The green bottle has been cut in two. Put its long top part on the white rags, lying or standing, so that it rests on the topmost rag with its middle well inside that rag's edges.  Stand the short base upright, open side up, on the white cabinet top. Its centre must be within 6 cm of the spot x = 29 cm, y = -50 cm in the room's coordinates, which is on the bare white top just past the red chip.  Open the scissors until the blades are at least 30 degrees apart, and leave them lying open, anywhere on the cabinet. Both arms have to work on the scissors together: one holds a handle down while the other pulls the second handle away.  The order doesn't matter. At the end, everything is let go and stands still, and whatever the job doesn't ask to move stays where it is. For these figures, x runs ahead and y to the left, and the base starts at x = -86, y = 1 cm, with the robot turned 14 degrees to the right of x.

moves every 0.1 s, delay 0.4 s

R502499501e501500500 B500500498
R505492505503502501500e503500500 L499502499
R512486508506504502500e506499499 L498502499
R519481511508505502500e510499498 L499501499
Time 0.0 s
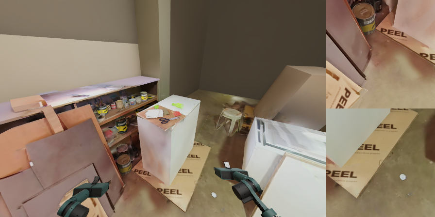C526 R601679377500568574600501498086e608641251 L401689361501567574600498501086e395644235 E500527

R524475513510506502500e514498498
R528469514513506503500e516498497
R530463515515506504500e519497496
R531457514516506504500e521496496
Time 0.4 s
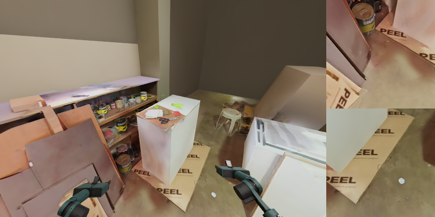C526 R606675380503562578600504493086e611640250 L401689361501567574600498501086e395644234 E500527

R531452512517504505500e523495495
R528448510518502506500e525494494
R525444507519500506500e526492494
R520442504518498506500e527491493
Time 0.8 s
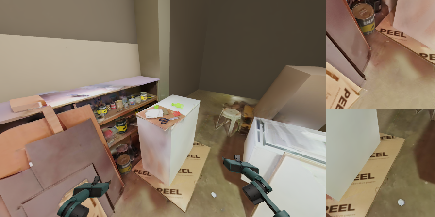C526 R620660386508545589598512485086e619639248 L401689361501567574600498501086e395644234 E500527

R514441500517495506500e527489493
R507441496517492506500e527488492
R501445492515490506500e527487491
R495449489512487505500e527485491
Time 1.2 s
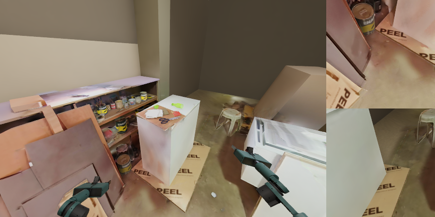C526 R631637389506520598596526489086e630635245 L401689361501567574600498501086e395644234 E500527

R489454485509485505500e527484491
R484460482507484504500e524484491
R481468479504484502500e522484491
R479474477501483503500e521483491
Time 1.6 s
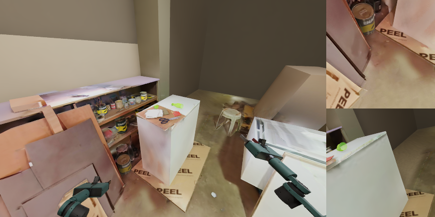C526 R631611385487496599592537514086e643629241 L401689361501567574600498501086e395644234 E500527

R478481476499483502500e520483492
R479487476496484501500e519483492
R479492476494485501500e517483493
R482497476494487500500e515484492
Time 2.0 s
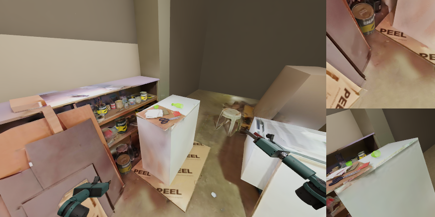C526 R623598375463491592583542537086e653621237 L401689361501567574600498501086e395644234 E500527

R484500477493488499500e513485493
R487502479493490499500e511487495
R490503482494492499500e509489495
R491504486494494499500e507491497
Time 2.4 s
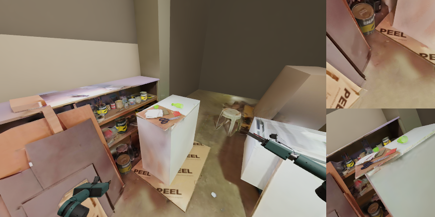C526 R615596365444498583572548550086e660615234 L401689361501567574600498501086e395644234 E500527

R493502490496495499500e505493498
R496500494498497499500e503496499
R498499498e500499500
R498499499
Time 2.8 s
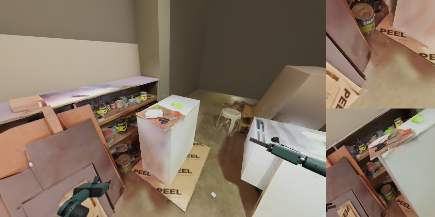C526 R612598358436507576568552552086e664610231 L401689361501567574600498501086e395644234 E500527

R498498499
R498498500
R498498500
R498499500
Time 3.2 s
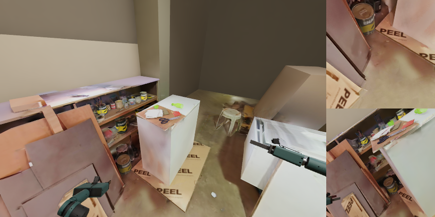C526 R611599357434509575567552553086e665609231 L401689361501567574600498501086e396644235 E500527

hold
L509498503499501499500e503500504
L537492508498505496500e510501514
L573480514497511493500e520501526
L604465516496517491500e530498538
L627446512496524490500e537494547
L639427501498530491500e542487552
L639412485501534494500e544481553
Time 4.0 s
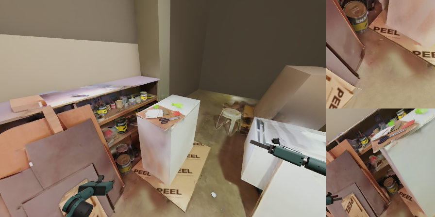C526 R611599357434509575567552553086e665609231 L417686364510570571599493492086e401643242 E500527

L629405467504538498500e545474552
L611406453507539502500e543469548
L587416446509536505500e539467540
L562432447510530506500e533469531
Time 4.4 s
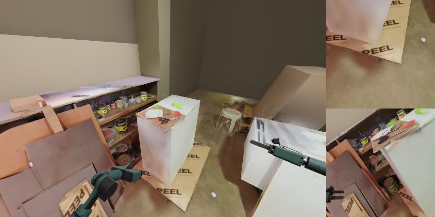C526 R611599357434509575567552553086e665609231 L475657363547570554585481451086e417638261 E500527

L540451456509523506500e524475521
L521472473506514504500e514484512
L507489491502504501500e505494505
L501498499
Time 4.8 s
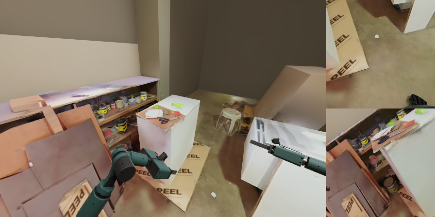C526 R611599357434509575567552553086e665609231 L515621340566568531548494412086e432627278 E500527

hold
hold
hold
B505500503
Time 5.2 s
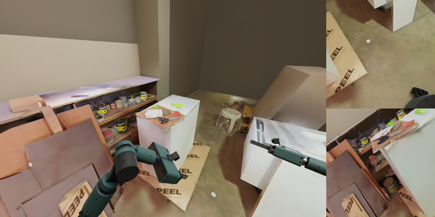C526 R611599357434509575567552553086e665609232 L520613333568569527537500407086e438622282 E500527

B510500504
B514501506
B518501507
B518501507
B519501507
B519502507
B519502507
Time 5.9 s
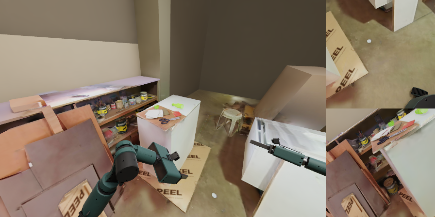C527 R609602357435509575567552552086e662612231 L517616333568569527537500407086e435625283 E500527

B518502507
B518502507
B518502507
B518502507
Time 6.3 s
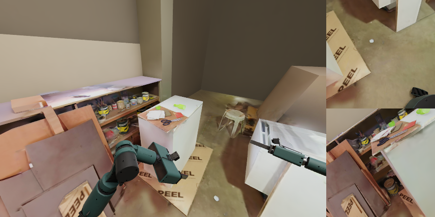C527 R610601358434509575567552553086e664611232 L519616333567569528538500407086e437624282 E500527

B519502507
B519502507
B519502507
B519502507
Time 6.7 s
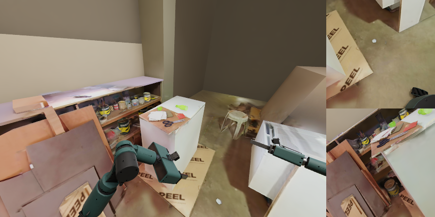C526 R610597357434509575567552553086e664607231 L519611333567569527537500407086e437620282 E500527

B518502508
B518502507
B518502507
B518501507
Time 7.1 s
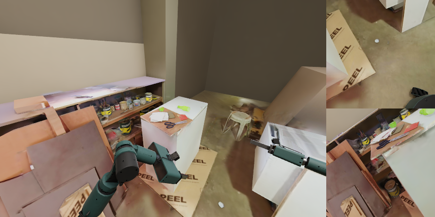C526 R613598357435509575567552552086e666608232 L522613334568569527537500407086e439621283 E500527

B519501508
B519501507
B519502507
B519502507
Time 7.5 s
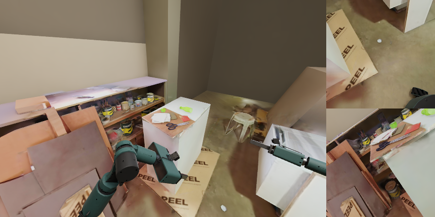C526 R612603359434509574567552553086e667613234 L521618335567569528538500407086e439626283 E500527

B518502507
B518502507
B518502507
B518502507
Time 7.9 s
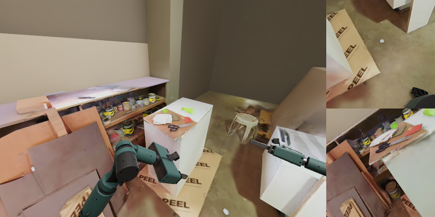C527 R610600360434509575567552553086e665611235 L519615336567569528538500407086e437623284 E500527

B519502508
B519502508
B519502507
B519502507
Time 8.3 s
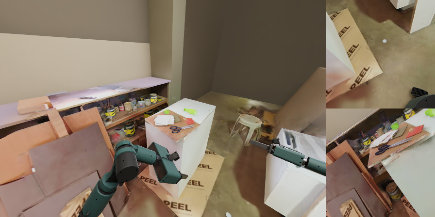C526 R611600357433509574566552553086e666611233 L520615333567569528538500408086e438623281 E500527

B518502507
B518502507
B518501507
B518501507
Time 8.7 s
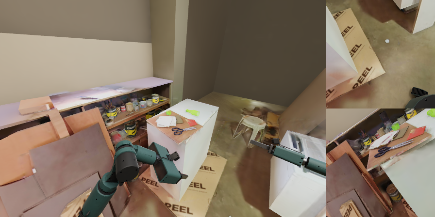C527 R609600355434509575567552553086e663610230 L518615331567569527538500407086e436623280 E500527

B519501507
B519502507
B519502507
B519502507
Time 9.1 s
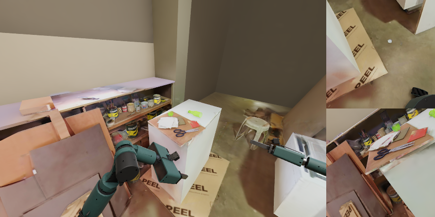C527 R611600358434509574567552553086e665610233 L520615334567569528538500407086e438623282 E500527

B519502507
B518502507
B518502507
B518502507
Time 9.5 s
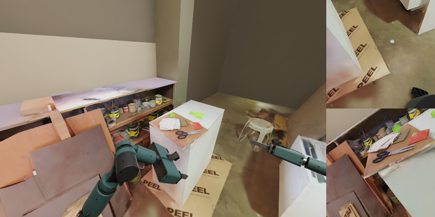C526 R609599359435509575567552552086e662610233 L518614336568569527537500407086e435622285 E500527

B519502507
B519502507
B519502507
B519501508
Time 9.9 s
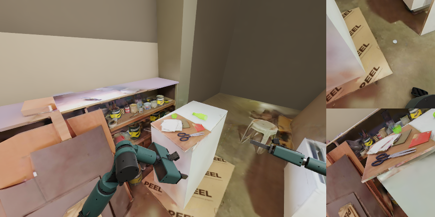C527 R610598358434509575567552553086e664609233 L519613335567569527537500407086e436621284 E500527

B518501507
B518501507
B518502507
B519502507
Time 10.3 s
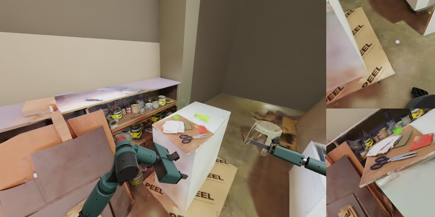C527 R610601360433509574566552554086e666611235 L519615335567569528539500408086e438623282 E500527

B519502507
B519502507
B519502507
B519502507
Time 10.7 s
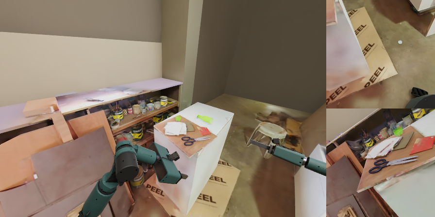C527 R609600358434509574567552553086e664610233 L518615333567569528538500408086e436623281 E500527

B518502507
B518501508
B518501508
B519501507
